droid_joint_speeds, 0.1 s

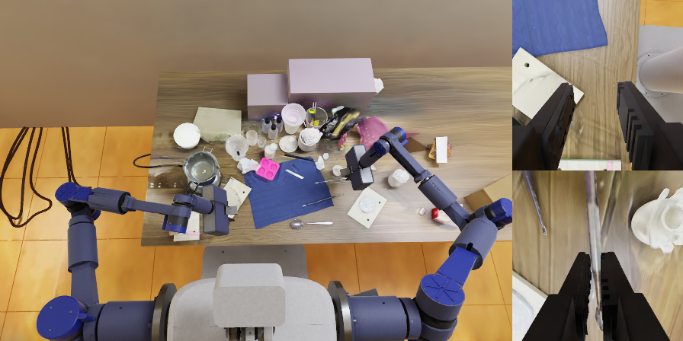R joints -40 44 32 -90 69 88 -60, 483 -382 71, -1 11 -99, 99 10 0, 5. L joints 16 71 -6 -122 -70 77 -16, 309 75 192, 4 -38 -92, -100 -7 -1, 23. Camera 57 -12 1310, 35 0 -94, -2 -100 0

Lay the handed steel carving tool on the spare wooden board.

[0.01, 0.04, 0.00, 0.01, -0.01, 0.01, 0.00, 1.00, 0.05, -0.05, 0.01, -0.05, 0.06, -0.04, 0.01, 0.71]
